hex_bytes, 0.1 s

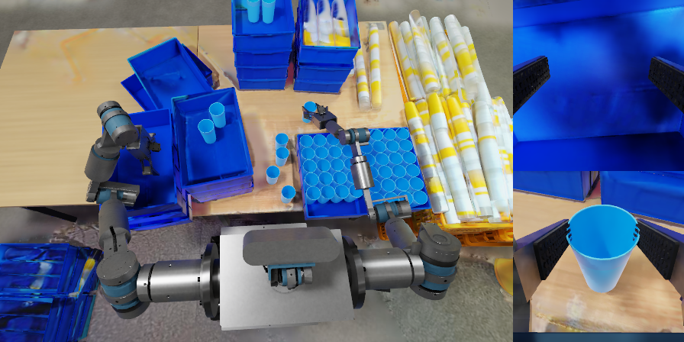R 261 1136 779, -22 57 79, 96 0 27, 60. L -377 939 398, -1 100 3, 5 3 -100, 93. Camera 1271, 0 93 36, 100 0 0

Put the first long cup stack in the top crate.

8D87FF76B800800800A02800800800800800800027
